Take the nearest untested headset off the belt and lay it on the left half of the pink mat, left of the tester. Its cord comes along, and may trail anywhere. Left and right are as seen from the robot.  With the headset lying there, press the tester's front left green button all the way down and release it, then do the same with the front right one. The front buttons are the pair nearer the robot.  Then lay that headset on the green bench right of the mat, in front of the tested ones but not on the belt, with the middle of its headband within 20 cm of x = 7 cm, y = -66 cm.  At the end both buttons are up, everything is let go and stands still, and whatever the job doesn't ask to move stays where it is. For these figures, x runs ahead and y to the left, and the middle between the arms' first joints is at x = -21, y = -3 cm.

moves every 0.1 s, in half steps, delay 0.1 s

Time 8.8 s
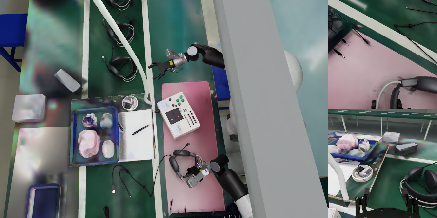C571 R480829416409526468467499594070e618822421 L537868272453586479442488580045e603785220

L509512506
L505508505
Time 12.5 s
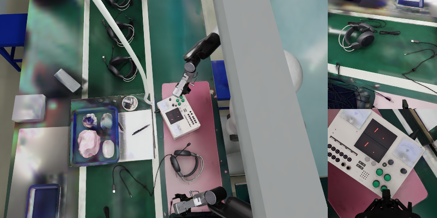C571 R525846387483594472412499548000e588781465 L516835234439577480469499595069e613741214

R497496506511494496500 L498498498
R496494499509496498500
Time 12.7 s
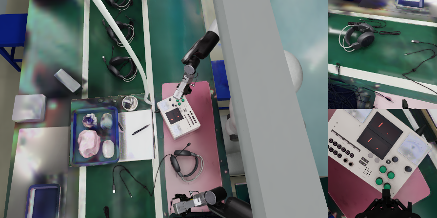C571 R527847388487596476411499546000e582773466 L515835234439577480469499595069e613741214

R494494497
R496494499504496501500
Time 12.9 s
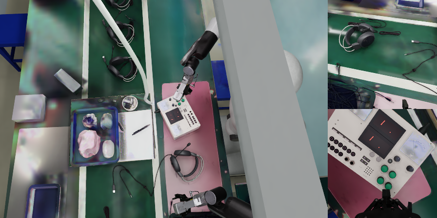C571 R527847387488597478411500545000e579770466 L515834234439577480469499595069e613741214

R507500497505496497500
R507502493505496497500
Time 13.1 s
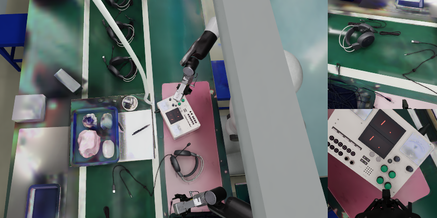C571 R528847387490597479410500544000e577769466 L515834234439576480469500595069e613741214

R499498494
R496498497
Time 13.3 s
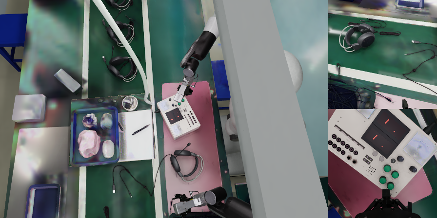C571 R529847387491598480410500543000e575767465 L515834234439576480469500595069e613741214

hold
hold
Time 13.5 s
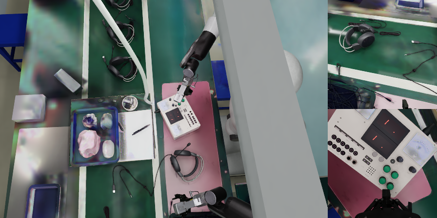C571 R528847387491598481410500543000e574767465 L515834234439576480469500595069e613741214

hold
R501508492
R501516486
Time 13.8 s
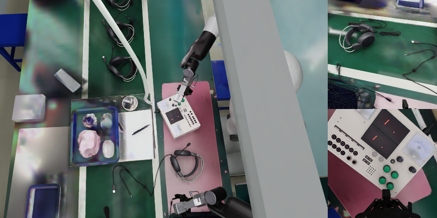C571 R528847386490598481410499543000e574767465 L515834234439576480469500595069e613741214

R503524484
R503524486e479502490
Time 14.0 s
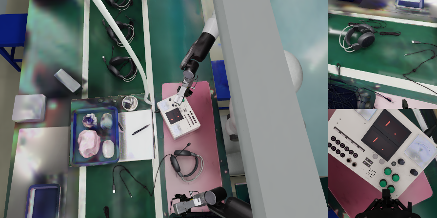C571 R528849385490598481410499543000e573768464 L515834234439576480469500595069e613741214

R504522487e479498492
R498514491
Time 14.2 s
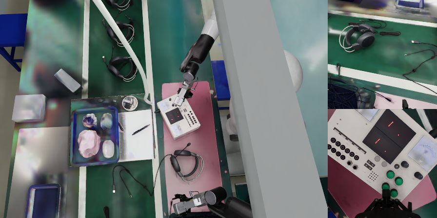C571 R529852384491598481410500543000e571769463 L515834234439576480469500595069e613741214

R497514495
R500516498
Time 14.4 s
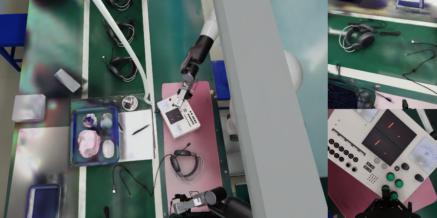C571 R528853383490598481410499543000e570769463 L515834234439576480469500595069e613741214

R502516498
R502512498e489490496
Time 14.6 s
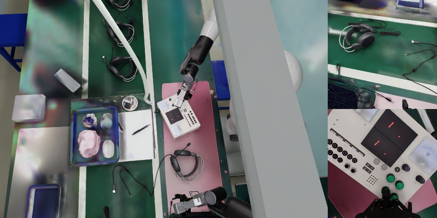C571 R528855383490598481410500543000e570769463 L515834234439576480469500595069e613741214

R500510500e487486496
R496506501
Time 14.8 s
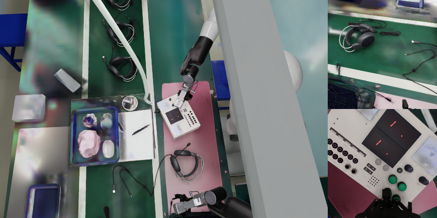C571 R529856382491598481410500543000e569768462 L515834234439576480469500595069e613741214

R496504501
R496504501
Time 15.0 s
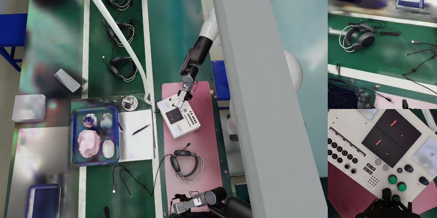C571 R529856382491598481410500543000e569768462 L515834234439576480469500595069e613741214

R496504501
R496504501
R496504501
R496504501
R496504501
R496504501
R496504501
R496504501
R496504501
R496504501
R496504501
R496488501
R495472503
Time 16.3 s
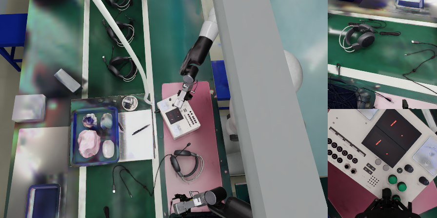C571 R529856382491598481410500543000e569767462 L515834234439576480469500595069e613741214

R489476516
R485488526
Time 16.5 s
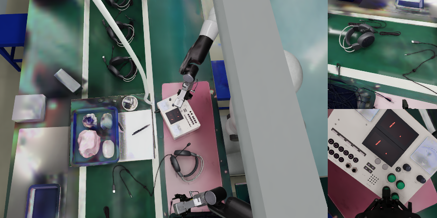C571 R529854383491598481409500542000e569766463 L515834234439576480469500595069e613741214

R484496530
R490498521e502480502
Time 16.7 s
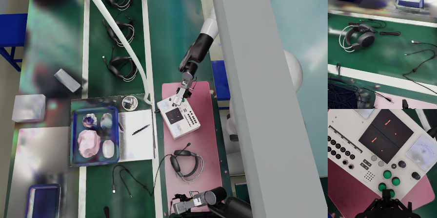C571 R527853386491598481409500542000e570765464 L515834234439576480469500595069e613741214

R494506511e496484499
R492510509
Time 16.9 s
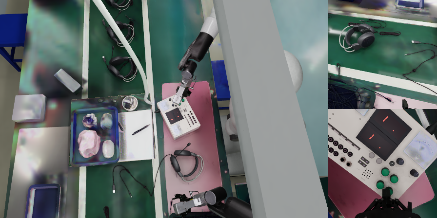C571 R527853387491598480409500542000e571763464 L515834234439576480469500595069e613741214

R495514505
R497514504
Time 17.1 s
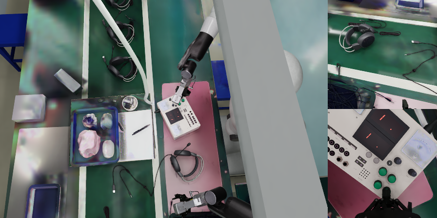C571 R526854388490598481410500543000e571763464 L515834234439576480469500595069e613741214

R500512502
R502510502
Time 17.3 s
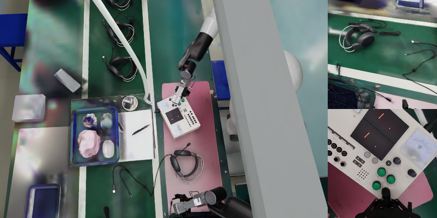C571 R526855388490598481410499543000e570763464 L515834234439576480469500595069e613741214

R502512500
R502508500
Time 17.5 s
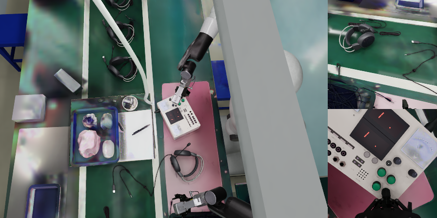C571 R526856388490598481410500543000e570763464 L515834234439576480469500595069e613741214

R500504500e491494496
R500504500e491494496
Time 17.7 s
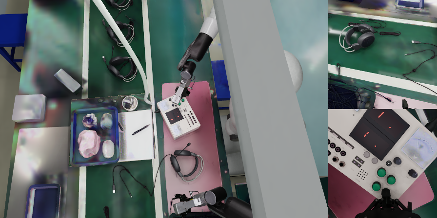C571 R526856388490598481410500543000e570763464 L515834234439576480469500595069e613741214

R500504500
R502504500
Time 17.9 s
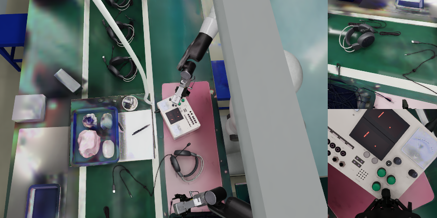C571 R526856388490598481410500543000e570762464 L515834234439576480469500595069e613741214

R502504500
R500504500
R500504500
R502504500
R502504500
R500504500
R500504500
R502504500
R500488498
R499470496
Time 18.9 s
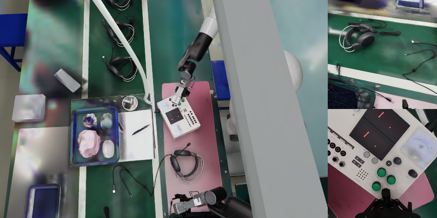C571 R526856388491598481410500543000e570762464 L515834234439576480469500595069e613741214

R503458474500496500514
R510458455498496502506
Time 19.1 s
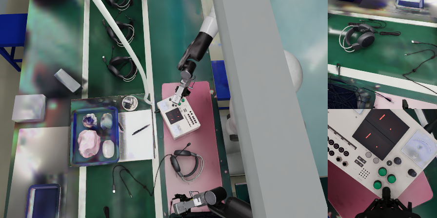C571 R526853387491598481409500542001e569762463 L515834234439576480469500595069e613741214

R517476438495494505505
R524494433495492505500
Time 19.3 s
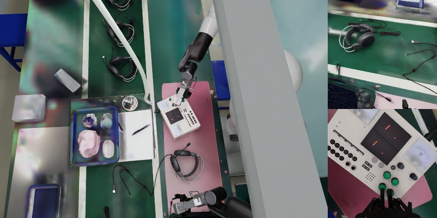C571 R527849382490597480409499541006e567762462 L515834234439576480469500595069e613741214

R533502431495492503500
R533500433495492503500e456506472
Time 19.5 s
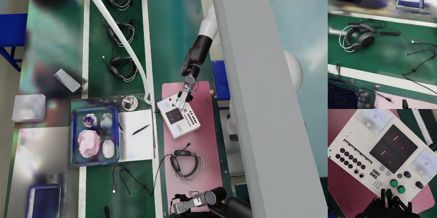C571 R529849375489597478408498539005e564763460 L515834234439576480469500595069e613741214

R533500431495492503506e451502467
R526498434497492506506
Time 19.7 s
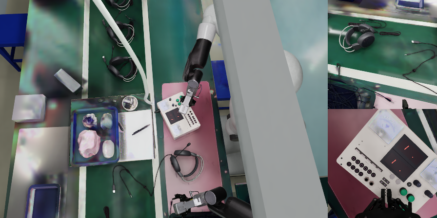C571 R533849368488596476407498538006e560765458 L515834234439576480469500595069e613741214

R529500430495492503507
R531500430495492503500
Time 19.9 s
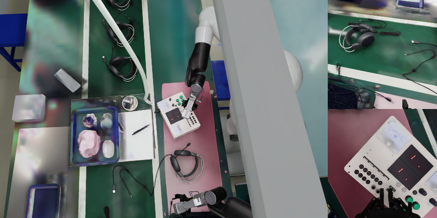C571 R535849362487596475407496536010e555766454 L515834234439576480469500595069e613741214

R531498430495492503506e450506450
R533498429493490503500e449502446
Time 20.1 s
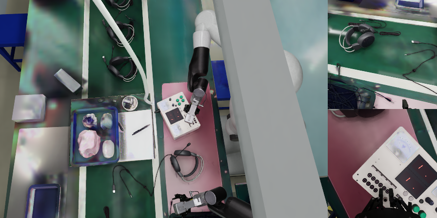C571 R538849355486595473406496534013e551768449 L515834234439576480469500595069e613741214

R529498432495490505505
R531500432495492503500
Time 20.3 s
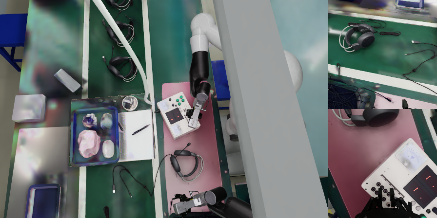C571 R541848348485595471405495531016e546768444 L515834234439576480469500595069e613741214

R531502430496492501505
R531500430495494503500
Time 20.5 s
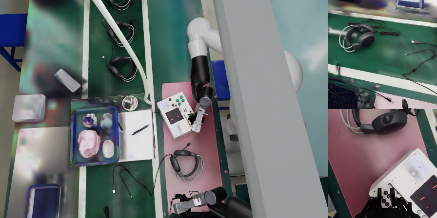C571 R544849341485594469404494529019e542770438 L515834234439576480469500595069e613741214

R531500430495494503506
R531500430495492503505e470514429
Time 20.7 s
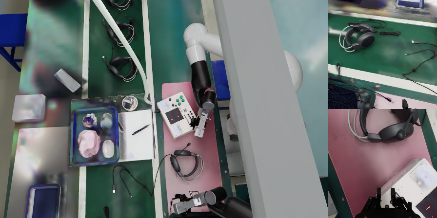C571 R546849334484593468404493527022e538772431 L515834234439576480469500595069e613741214

R525500429495492503508e475514428
R525504431495492503506
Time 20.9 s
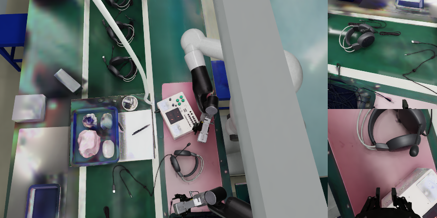C571 R549849327484593466403492525026e535774424 L515834234439576480469500595069e613741214

R519506428495494503512
R517508428495494503510
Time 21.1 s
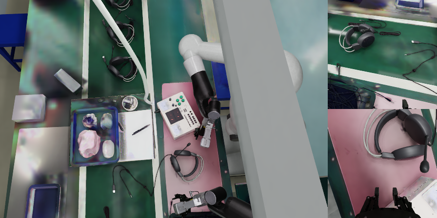C571 R551849320483592464403491523031e534776417 L515834234439576480469500595069e613741214

R511510427495492503516
R508510432495494503512
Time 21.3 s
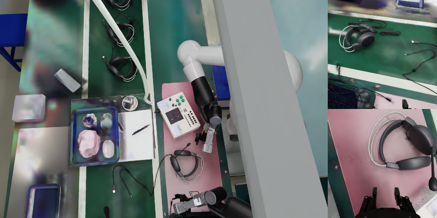C571 R552850313483591462403490521040e533778410 L515834234439576480469500595069e613741214

R506508458498496502507
R505508464498496502514
